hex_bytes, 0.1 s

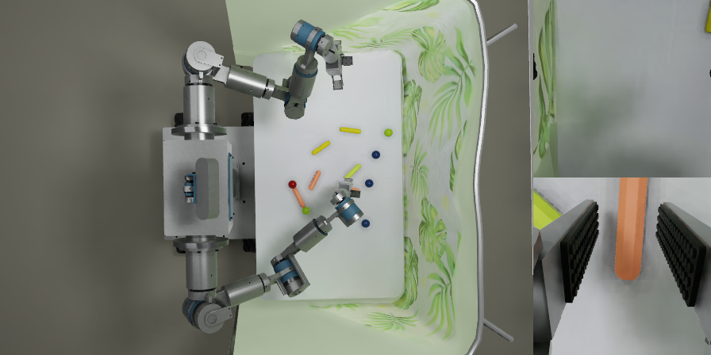R 375 1942 -48, 29 96 5, -12 9 -99, 34. L 289 1658 363, 28 96 2, 4 2 -100, 92. Camera 1991, 2 100 0, 100 -2 0

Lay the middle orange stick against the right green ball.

7D78178428008008009F780080080080080080002B
